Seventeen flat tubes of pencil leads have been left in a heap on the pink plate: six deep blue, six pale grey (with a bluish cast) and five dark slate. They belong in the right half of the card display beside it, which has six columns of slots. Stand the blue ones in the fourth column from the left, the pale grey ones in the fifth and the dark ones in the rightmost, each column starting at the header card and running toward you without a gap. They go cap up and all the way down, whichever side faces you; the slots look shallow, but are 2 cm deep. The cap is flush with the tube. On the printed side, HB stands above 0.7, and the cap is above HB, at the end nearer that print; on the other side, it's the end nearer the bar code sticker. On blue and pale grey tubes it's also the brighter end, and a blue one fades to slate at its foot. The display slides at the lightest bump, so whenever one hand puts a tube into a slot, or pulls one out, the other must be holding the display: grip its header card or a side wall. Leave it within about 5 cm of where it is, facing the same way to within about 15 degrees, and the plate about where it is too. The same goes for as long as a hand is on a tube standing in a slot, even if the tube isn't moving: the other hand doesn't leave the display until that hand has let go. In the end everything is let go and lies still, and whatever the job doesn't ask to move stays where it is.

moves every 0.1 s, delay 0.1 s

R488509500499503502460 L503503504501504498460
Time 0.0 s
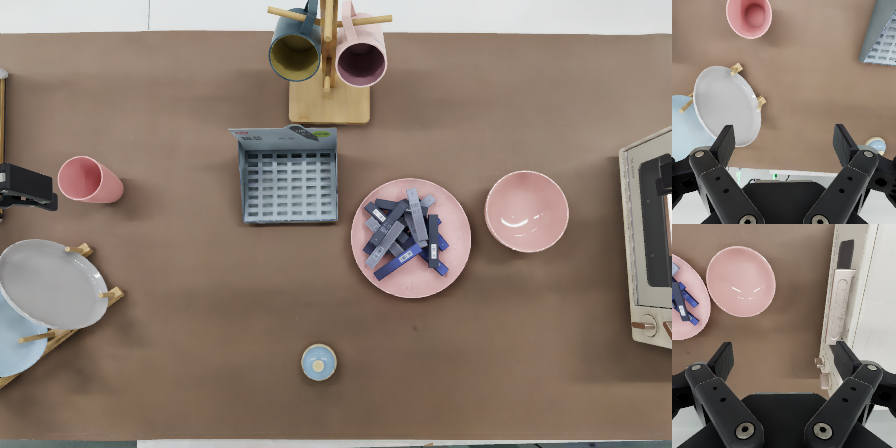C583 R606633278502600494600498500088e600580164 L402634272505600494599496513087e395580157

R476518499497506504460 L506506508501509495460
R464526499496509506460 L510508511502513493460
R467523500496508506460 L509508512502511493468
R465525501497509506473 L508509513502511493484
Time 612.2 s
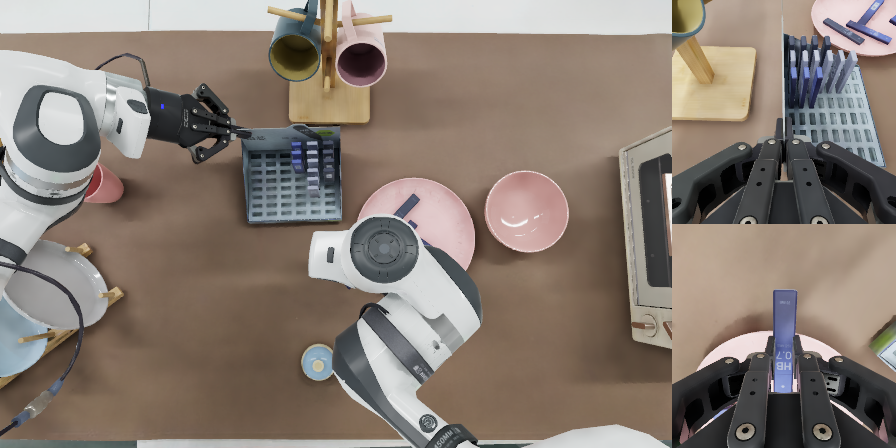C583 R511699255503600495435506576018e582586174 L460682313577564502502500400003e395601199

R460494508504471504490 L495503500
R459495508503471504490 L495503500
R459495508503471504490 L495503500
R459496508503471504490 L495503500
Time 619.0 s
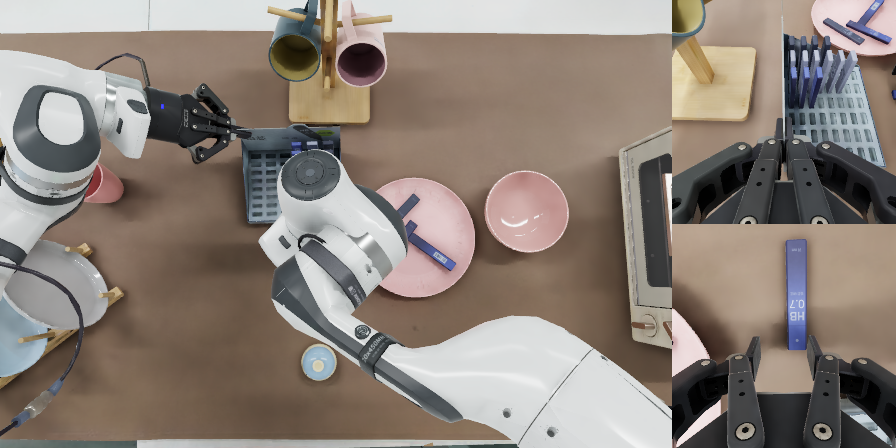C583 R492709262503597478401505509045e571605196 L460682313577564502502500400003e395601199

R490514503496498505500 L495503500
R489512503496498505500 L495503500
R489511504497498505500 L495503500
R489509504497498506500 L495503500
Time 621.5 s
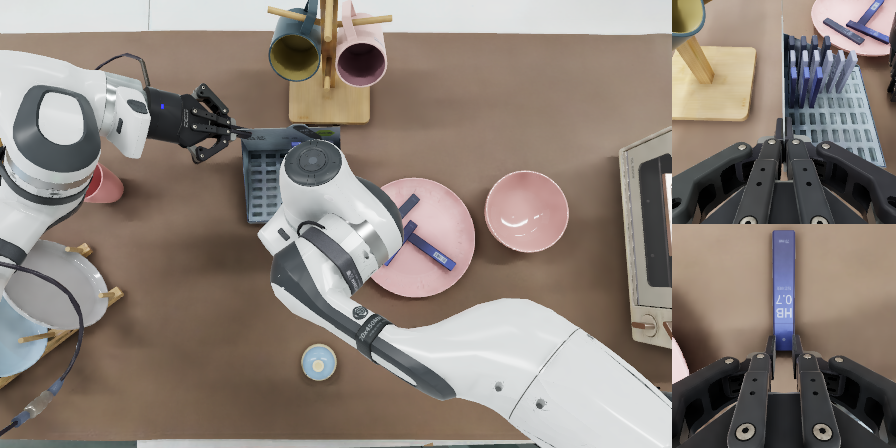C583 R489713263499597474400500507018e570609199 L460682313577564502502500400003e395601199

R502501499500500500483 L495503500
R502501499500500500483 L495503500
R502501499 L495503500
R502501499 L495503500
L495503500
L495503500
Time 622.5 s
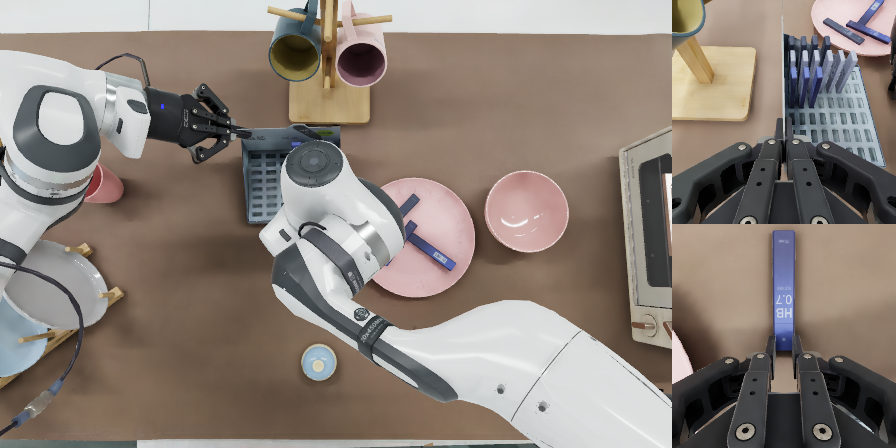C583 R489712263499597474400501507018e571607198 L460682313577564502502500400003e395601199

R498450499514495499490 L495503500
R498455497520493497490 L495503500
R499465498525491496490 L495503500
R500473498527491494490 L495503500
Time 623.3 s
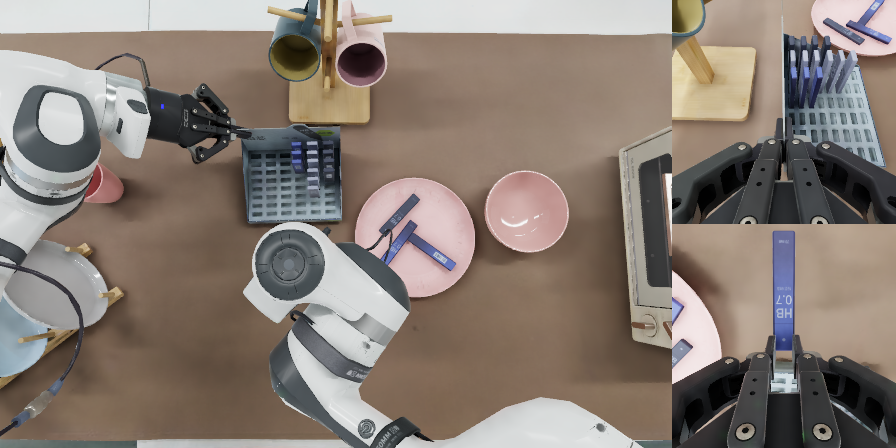C583 R488694261503599510400504493018e574592181 L460682313577564502502500400003e395601199

R498474504529493493490 L495503500
R496473504529493493490 L495503500
R495473504528493494490 L495503500
R493472504528493494490 L495503500
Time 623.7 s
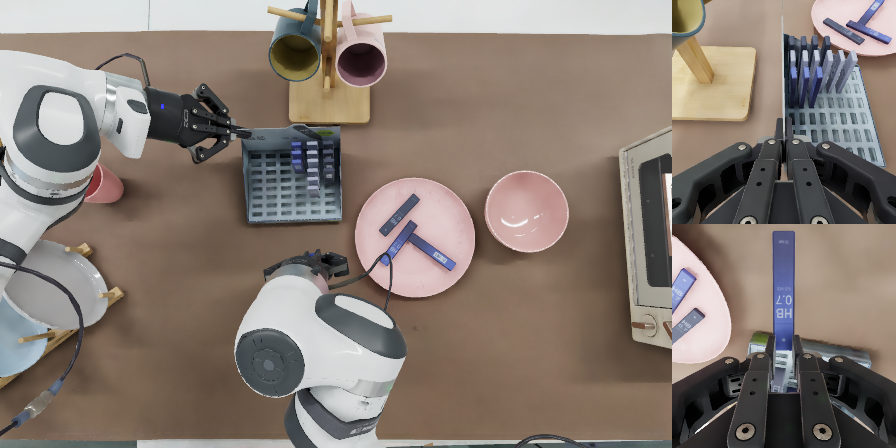C583 R488690261509593536402515487018e574588173 L460682313577564502502500400003e395601199

R493471504528493494490 L495503500
R492470504528493494490 L495503500
R491470504528493493490 L495503500
R490469504528493493490 L495503500
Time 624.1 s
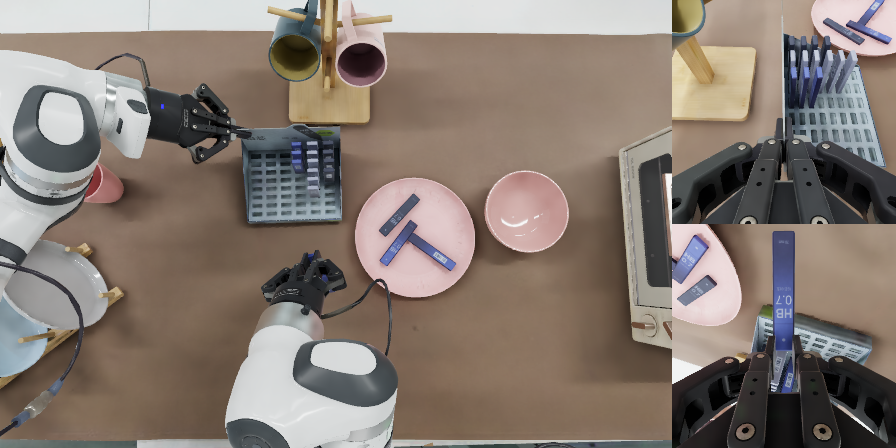C583 R488686261513580558405527484018e574586168 L460682313577564502502500400003e395601199

R491467504528494492490 L495503500
R490466504529495492490 L495503500
R489465504529495492490 L495503500
R488464504529495493490 L495503500
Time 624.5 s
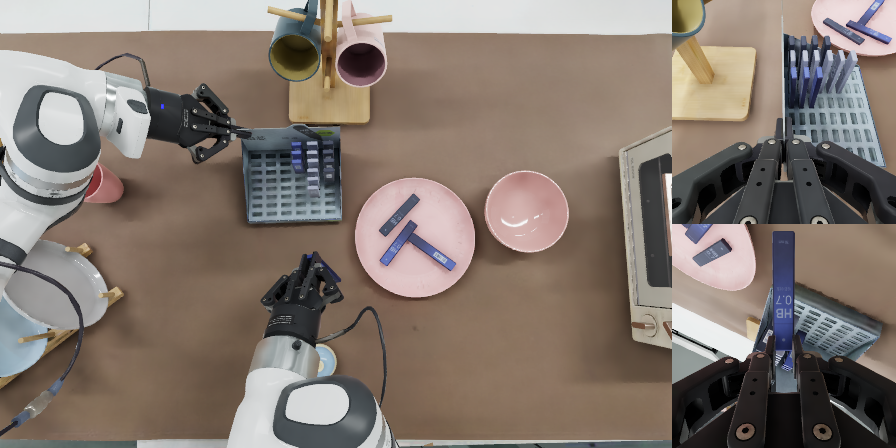C583 R488682260516562577410541485018e573585165 L460682313577564502502500400003e395601199

R487465504529495493490 L495503500
R485465504529495493490 L495503500
R483467503529495492490 L495503500
R481469503528495492490 L495503500
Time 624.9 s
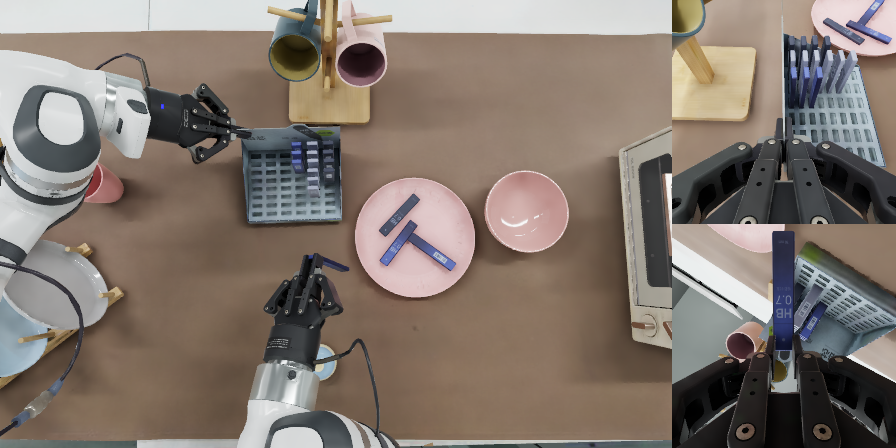C583 R489675260519539590417555493018e571585163 L460682313577564502502500400003e395601199

R479477504521496496490 L495503500
R478484505514497500490 L495503500
R478487507509497503490 L495503500
R479486508508498504490 L495503500
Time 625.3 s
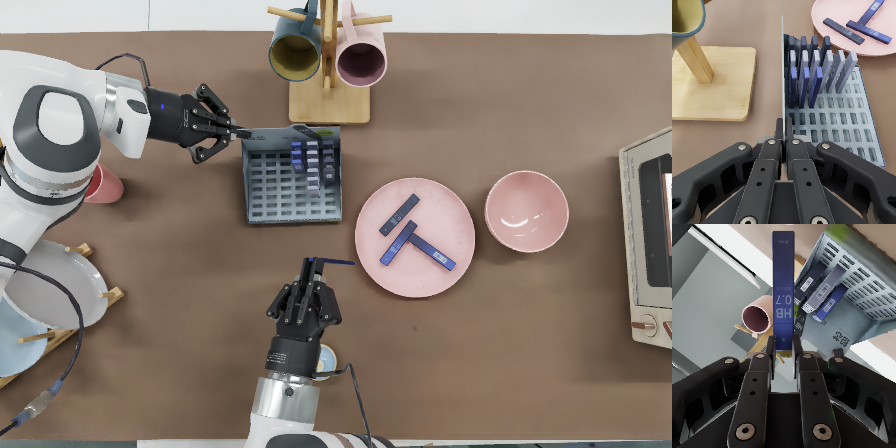C583 R489672259519524595422562500018e569586162 L460682313577564502502500400003e395601199

R479486507507498504490 L495503500
R479486506507498504490 L495503500
R480490505505498503490 L495503500
R485494505503499502490 L495503500
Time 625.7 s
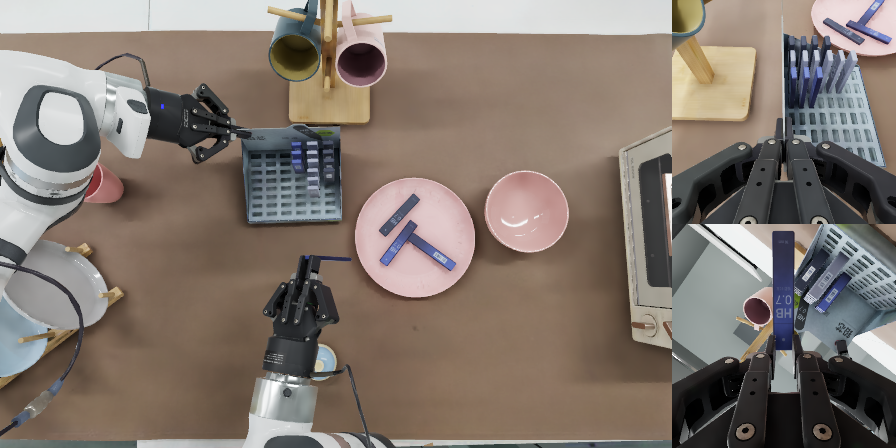C583 R487670260517520597421561502018e568587163 L460682313577564502502500400003e395601199

R491498504 L495503500
R496500503 L495503500
L495503500
L495503500
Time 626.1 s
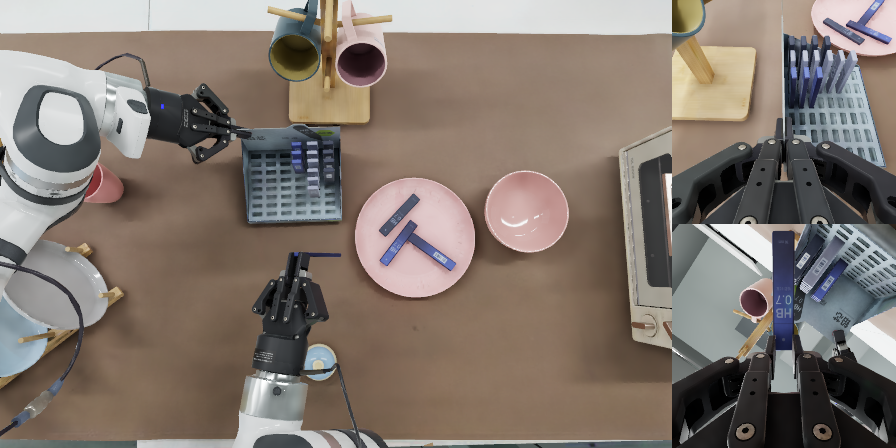C583 R484669261517518597420560503018e566588164 L460682313577564502502500400003e395601199

R502499499 L495503500
R502499499 L495503500
R502499499 L495503500
R502499499 L495503500
R502499499 L495503500
R502499499 L495503500
R502499499 L495503500
R502499499 L495503500
R502499499 L495503500
R502499499 L495503500
R502499499 L495503500
R502499499 L495503500
R502499499 L495503500
R499495508502499507490 L495503500
R497491516504498514490 L495503500
R495488524505497520490 L495503500
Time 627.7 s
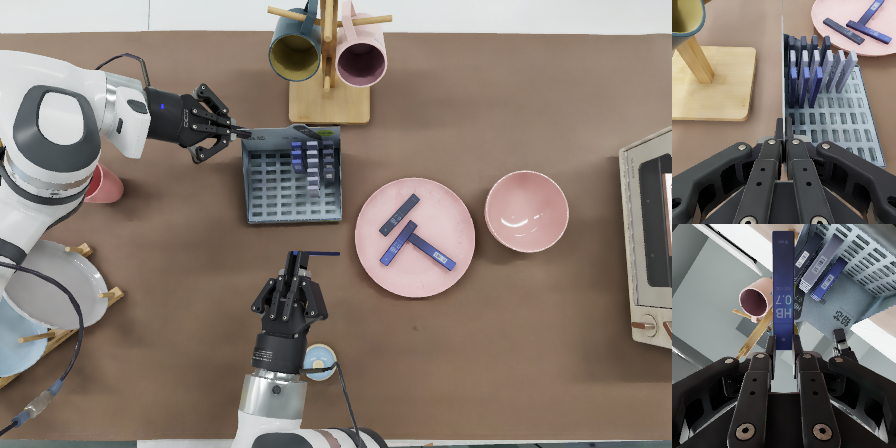C583 R483668262516517597418557503018e566588164 L460682313577564502502500400003e395601199

R494488530504496522490 L495503500
R493488532504496524490 L495503500
R491487532504496524490 L495503500
R489487532503496524490 L495503500
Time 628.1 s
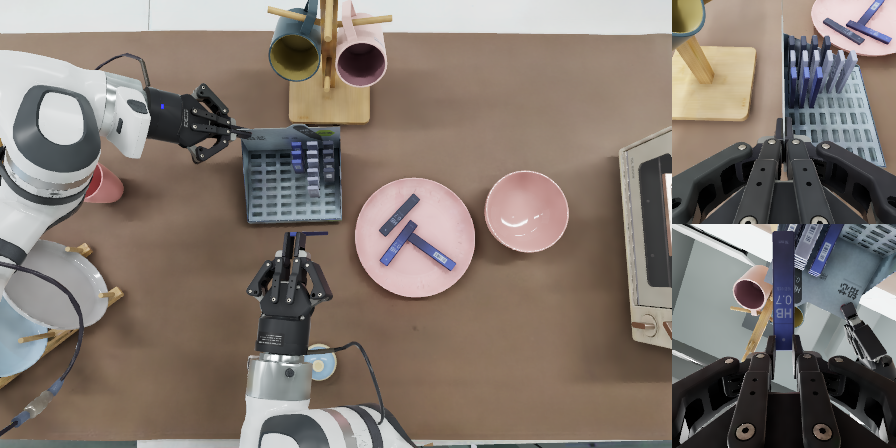C583 R483664269509513599408538504018e568588165 L460682313577564502502500400003e395601199

R488488532503495524490 L495503500
R487488533503495525490 L495503500
R487489534503495525490 L495503500
R489496536501497518490 L495503500
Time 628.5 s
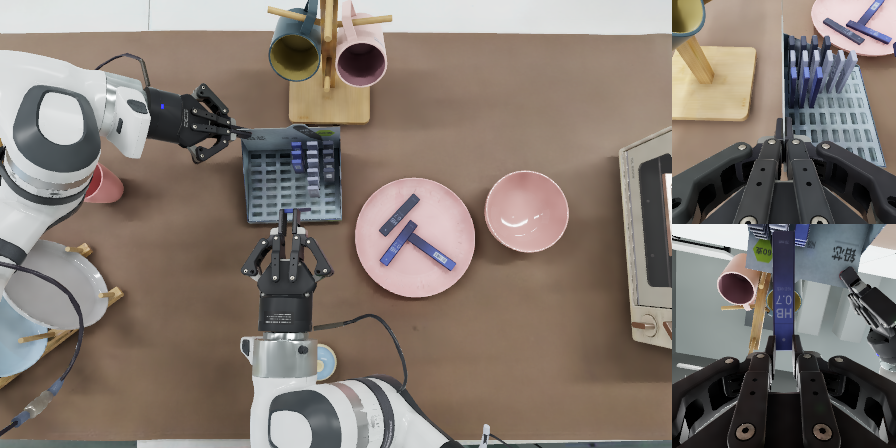C583 R481660277502509600401515501018e569588167 L460682313577564502502500400003e395601199

R489503538499498510490 L495503500
R489514536498499505490 L495503500
R488524535498499503490 L495503500
R488533530499500503490 L495503500
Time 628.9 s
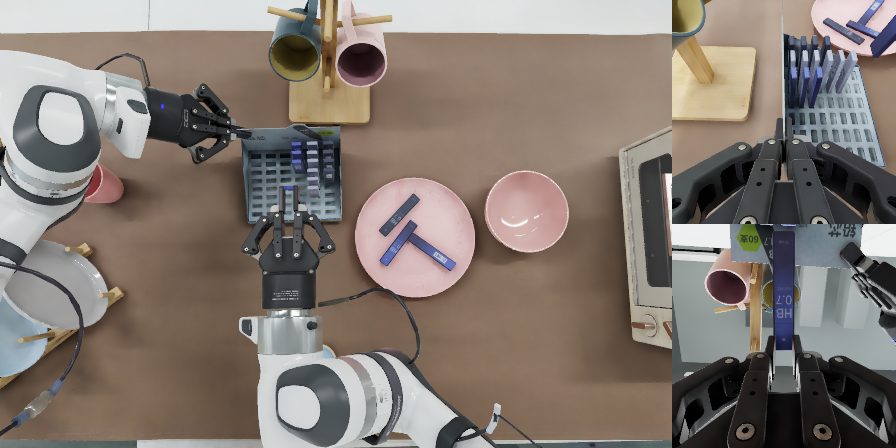C583 R481658285499508600400505499018e569589170 L460682313577564502502500400003e395601199

R488539525 L495503500
R489541521 L495503500
R490539518499500501490 L495503500
R492528516 L495503500
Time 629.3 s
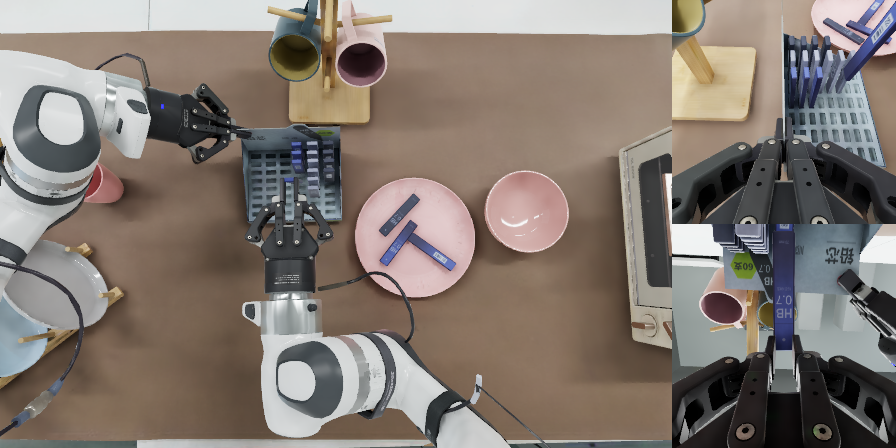C583 R480667289498509600400505498018e565593175 L460682313577564502502500400003e395601199

R493524515500501500490 L495503500
R495521515 L495503500
R495518514501501500490 L495503500
R496518513501501499490 L495503500
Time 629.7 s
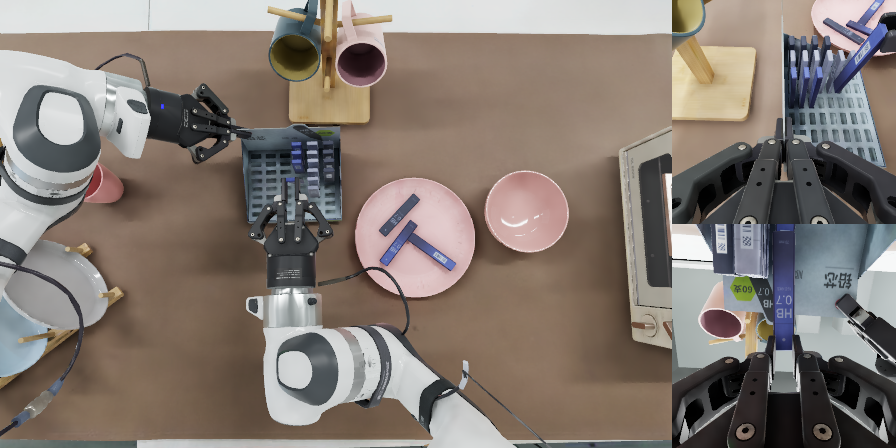C583 R480674291499509600400506498018e563595178 L460682313577564502502500400003e395601199

R496517513 L495503500
R495516513500501499490 L495503500
R495515513 L495503500
R495515512501501499490 L495503500
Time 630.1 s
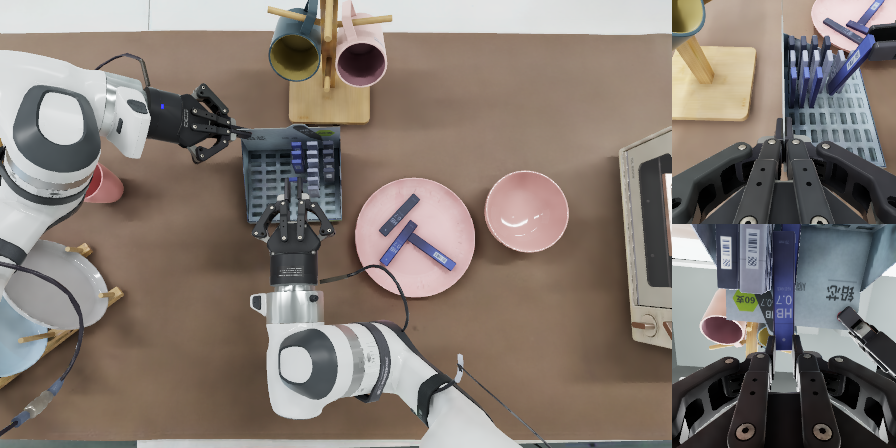C583 R481677292499509600400508498018e562597179 L460682313577564502502500400003e395601199

R495513512 L495503500
R495513511 L495503500
R494513511500501499490 L495503500
R494511510 L495503500
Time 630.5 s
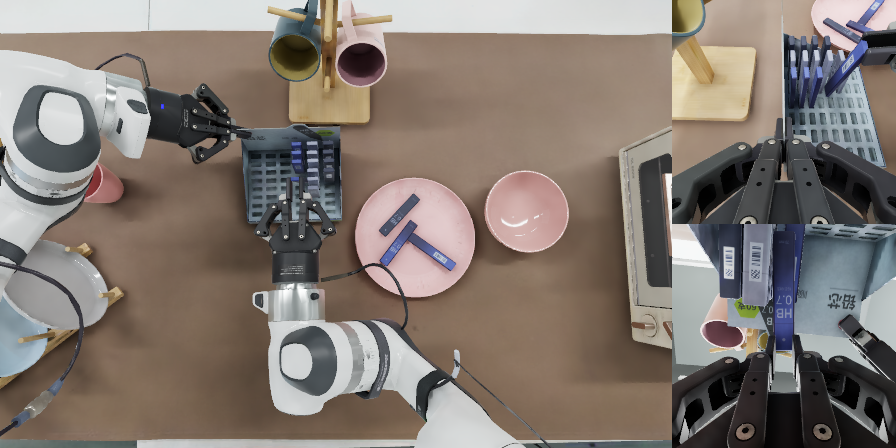C583 R482679292499509600400510498018e561598180 L460682313577564502502500400003e395601199

R493509510 L495503500
R493507510 L495503500
R493507510 L495503500
R493507510 L495503500
R494507509 L495503500
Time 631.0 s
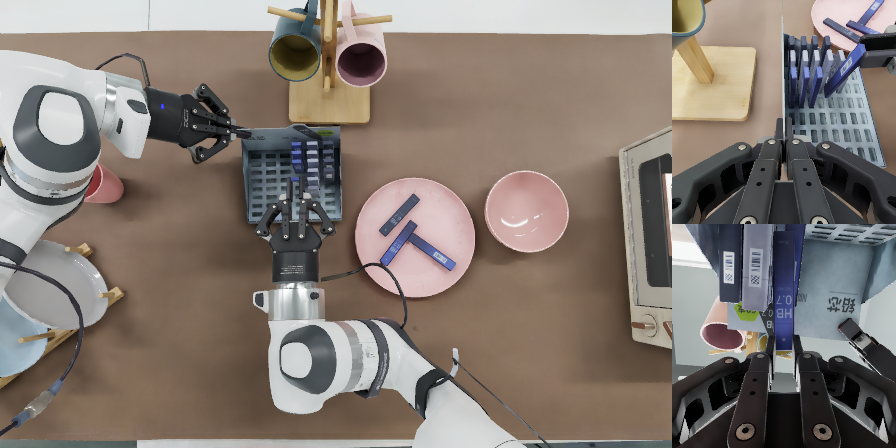C583 R481680293499509600400510498018e561598181 L460682313577564502502500400003e395601199

R494507509 L495503500
R496505506 L495503500
R497502504 L495503500
L495503500
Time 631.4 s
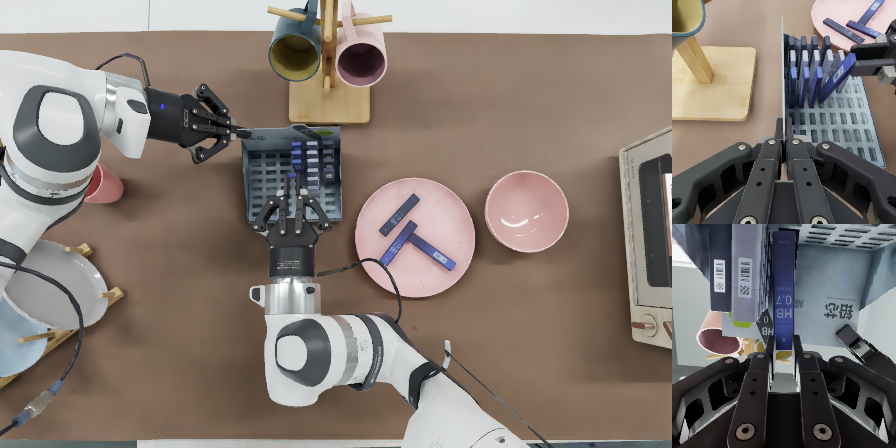C583 R480682295500509600400509499018e560600182 L460682313577564502502500400003e395601199

R500497499 L495503500
R501497498 L495503500
R502498498 L495503500
R502498498 L495503500
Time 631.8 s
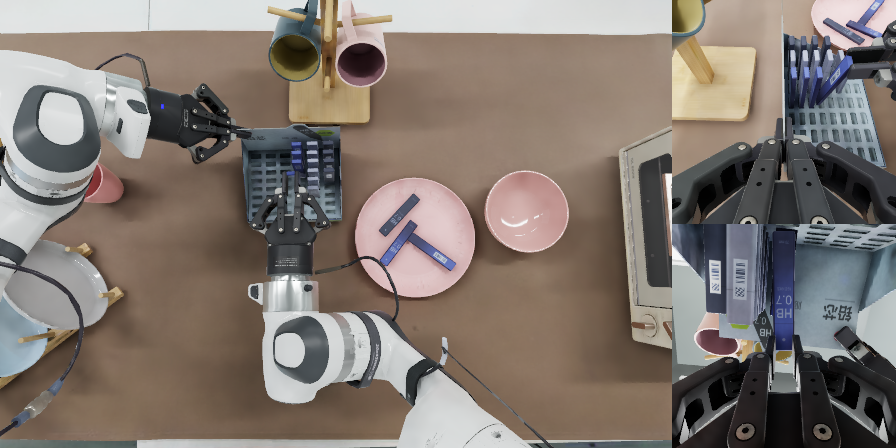C583 R479682296500509600400510499018e559601183 L460682313577564502502500400003e395601199

R502498498 L495503500
R502498498 L495503500
R502498498 L495503500
R502498498 L495503500
R502498498 L495503500
R502498498 L495503500
R502498498 L495503500
R502499497 L495503500
R502500497 L495503500
R502501498 L495503500
R501501498 L495503500
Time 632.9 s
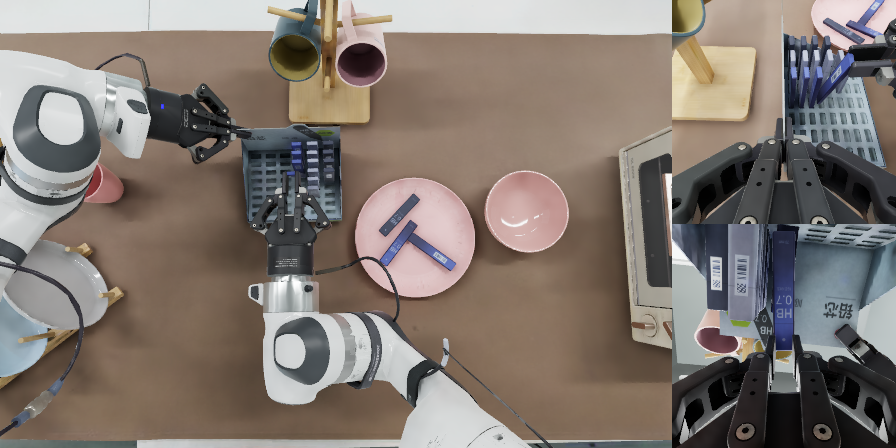C583 R480682295500509600401510499018e559601183 L460682313577564502502500400003e395601199

L495503500
L495503500
L495503500
L495503500
R500504500 L495503500
R501508500 L495503500
R501510501 L495503500
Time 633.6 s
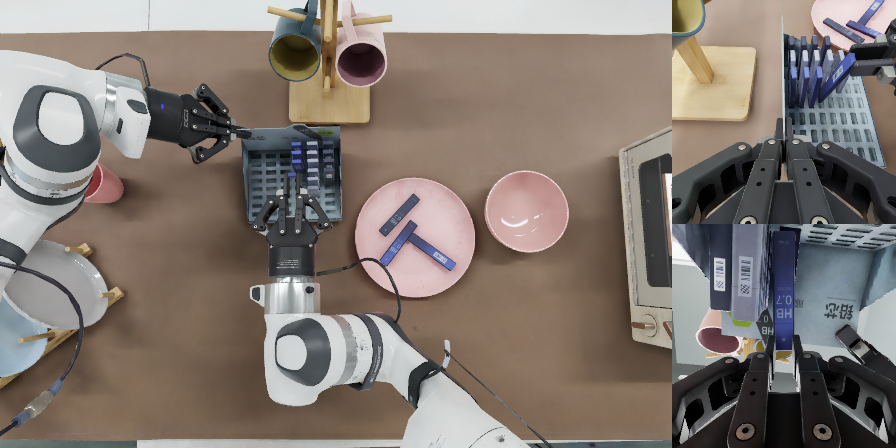C583 R480682295500509600401511499018e560600182 L460682313577564502502500400003e395601199

R500511501 L495503500
R499509502 L495503500
R499508503 L495503500
R498506503 L495503500
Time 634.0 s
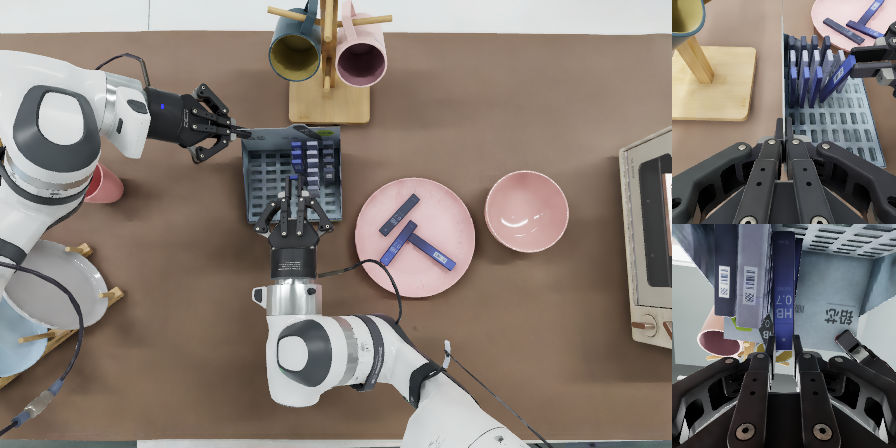C583 R481684294500510600401511499018e560600182 L460682313577564502502500400003e395601199

R498505503 L495503500
R498505501 L495503500
R498505498 L495503500
R498505496 L495503500
R498504494 L495503500
R497504494501500504490 L495503500
R495504495501500506490 L495503500
R493504496501500508490 L495503500
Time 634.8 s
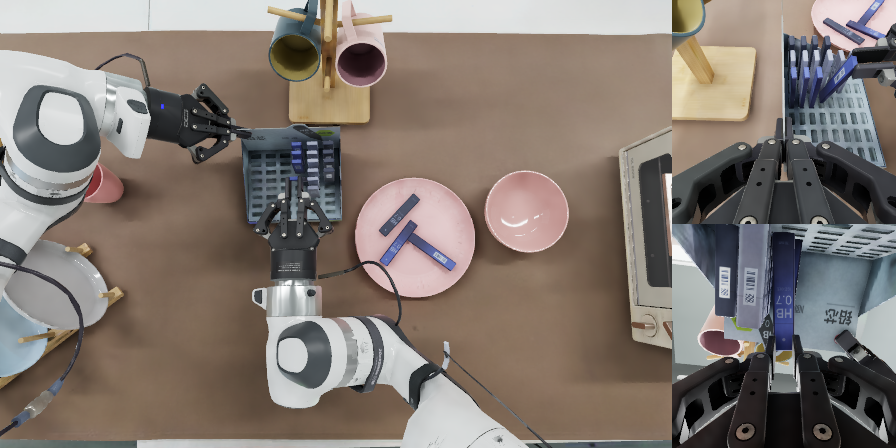C583 R481684293500509600401511499018e559600182 L460682313577564502502500400003e395601199

R492504498500499509490 L495503500
R494505499501499508490 L495503500
R496505500501499506490 L495503500
R500506501500500505490 L495503500
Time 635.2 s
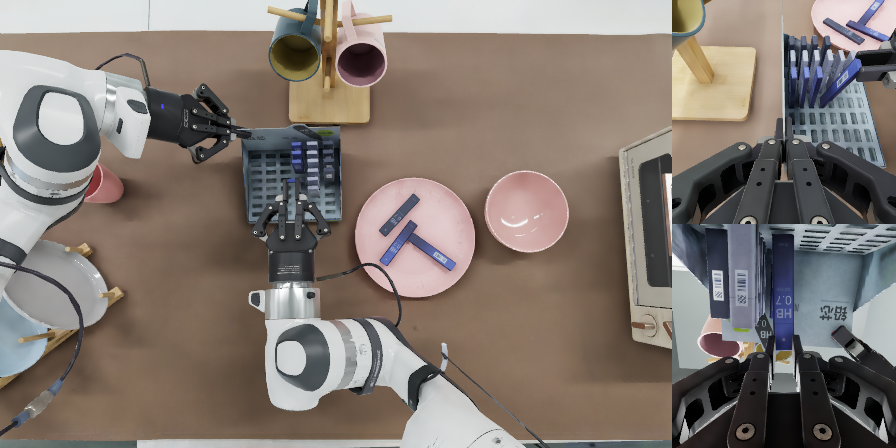C583 R480684293499509600400506498018e559600182 L460682313577564502502500400003e395601199

R502506501500500505490 L495503500
R505507502500500505490 L495503500
R505506502500499504490 L495503500
R504505502500499504490 L495503500
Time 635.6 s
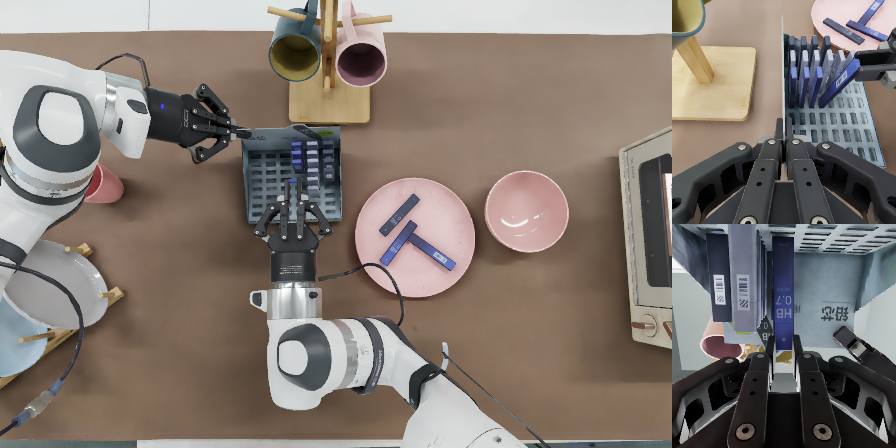C583 R480684293499509600400504498018e560600182 L460682313577564502502500400003e395601199

R503504503499500503490 L495503500
R503503503499500503490 L495503500
R503503504498500503490 L495503500
R503503504498500503490 L495503500
